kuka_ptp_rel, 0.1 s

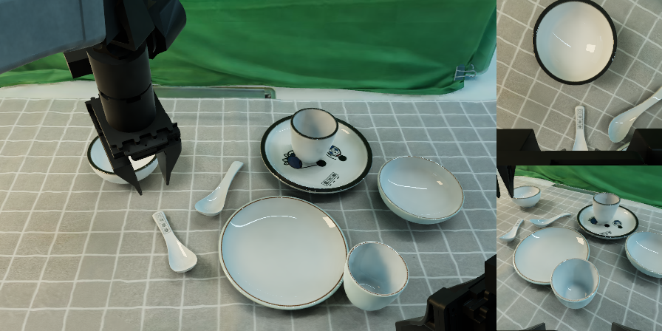R joints 32 30 14 -13 1 1, 201 -177 87, 75 44 -49, 51 -86 0, 74. L joints -21 117 104 -69 -7 -50, 365 145 104, 17 7 -98, 48 -87 2, 34. Camera 8 30 519, 69 -2 -73, 1 -100 3

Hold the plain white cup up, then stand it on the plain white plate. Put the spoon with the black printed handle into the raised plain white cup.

R: PTP_REL {A1 0.13, A2 -0.10, A3 -0.71, A4 1.04, A5 -0.10, A6 -0.22}
L: PTP_REL {A1 -0.08, A2 0.27, A3 -0.28, A4 0.32, A5 0.04, A6 -0.29}
L: GRIP(33.5)
